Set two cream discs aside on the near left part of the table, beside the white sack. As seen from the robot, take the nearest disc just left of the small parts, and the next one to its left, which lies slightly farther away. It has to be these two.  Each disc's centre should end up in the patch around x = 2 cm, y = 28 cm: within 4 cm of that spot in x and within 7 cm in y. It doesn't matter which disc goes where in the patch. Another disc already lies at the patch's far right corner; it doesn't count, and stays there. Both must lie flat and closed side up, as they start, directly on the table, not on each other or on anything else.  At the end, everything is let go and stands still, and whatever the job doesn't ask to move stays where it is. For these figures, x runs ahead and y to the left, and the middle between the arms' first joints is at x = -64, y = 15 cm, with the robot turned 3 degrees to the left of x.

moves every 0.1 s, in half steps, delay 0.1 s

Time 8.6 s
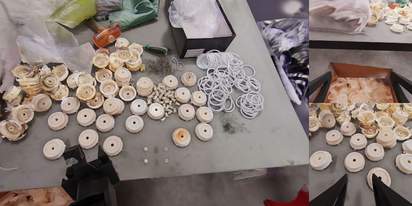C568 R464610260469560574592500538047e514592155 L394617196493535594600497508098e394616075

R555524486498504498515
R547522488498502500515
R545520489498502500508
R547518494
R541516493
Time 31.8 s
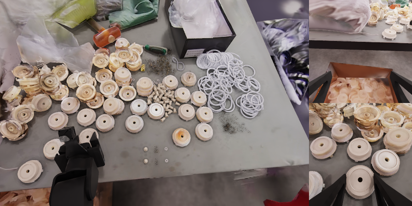C568 R454621269481565574597501524046e503577168 L394617196493535594600497508098e394616075

R477440458508482501490
R467448457510478501490
R452460450508476501490
R469476465506484500490
R473488466504484498490
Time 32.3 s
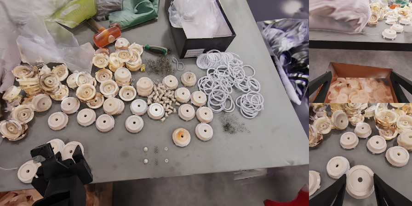C568 R446613258469562572592502538046e508585163 L394617196493535594600497508098e394616075

R469496459502482496490
R462498451504480498490
R469500461502484500490
R484512477502490498490e512504497
R493520487502494498490e512498501
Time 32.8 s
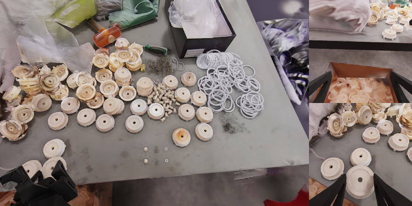C568 R437614249459562567586502551046e510588159 L394617196493535594600497508098e394616075

R497528490502494496490
R499526492500496498490
R501528490498496498490
R504524494
R506524498
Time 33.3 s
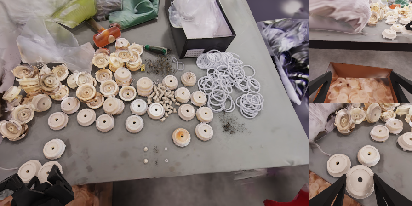C568 R435618247456561566584501554046e510589159 L394617196493535594600497508098e394616075

R506522500
R506526498
R504526498
R502526498
R500518498
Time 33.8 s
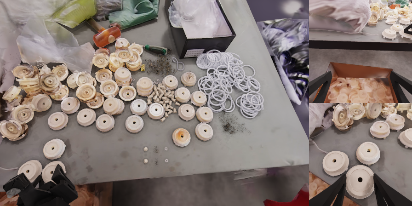C568 R436621247457561567584501554046e510589159 L394617196493535594600497508098e394616075

R500512496
R498508496
R498506496
R498506498
R498506498
R500504498
hold
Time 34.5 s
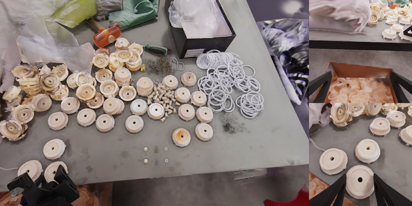C568 R436622247457561566584501554046e510589159 L394617196493535594600497508098e394616075

hold
R500502500500500498514
hold
R500500500500500500516
R500498500500500500507
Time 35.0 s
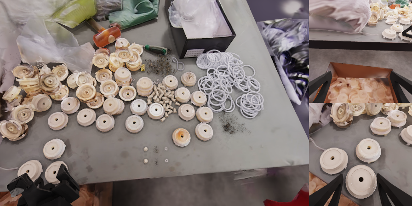C568 R436622247457561566584500554062e511590158 L394617196493535594600497508098e394616075

R507474491
R514450479
R525424460506498504500
R542418449508498503500
R540436453508500503500
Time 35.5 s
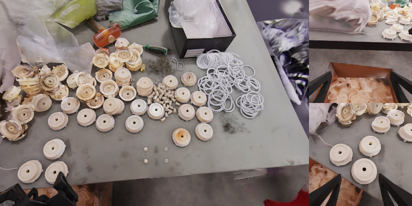C568 R440615238458565564584501555064e515592156 L394617196493535594600497508098e394616075

R529448464508500503500
R513464483506498502500
R510476499506500502500
R514490505
R512490505
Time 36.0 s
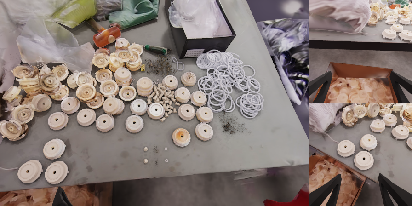C568 R442609233457563565583501555064e521595152 L394617196493535594600497508098e394616075

R512490505
R512492505
R510494503
R504496500
R500498500
hold
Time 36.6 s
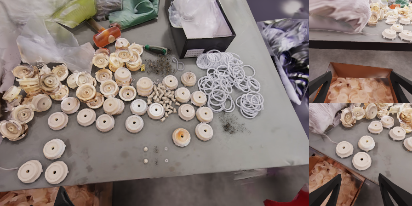C568 R444608234457562566584500555064e522594152 L394617196493535594600497508098e394616075

hold
hold
hold
hold
hold
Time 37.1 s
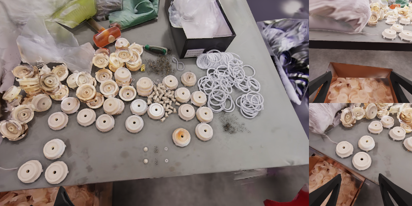C568 R444608234457562566584500555064e522594152 L394617196493535594600497508098e394616075

hold
hold
hold
hold
hold
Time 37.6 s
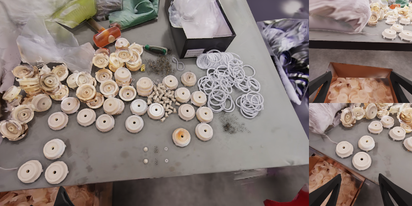C568 R444608234457562566584500555064e522594152 L394617196493535594600497508098e394616075

hold
hold
hold
hold
hold
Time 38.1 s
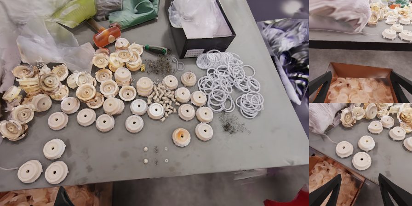C568 R444608234457562566584500555064e522594152 L394617196493535594600497508098e394616075

done
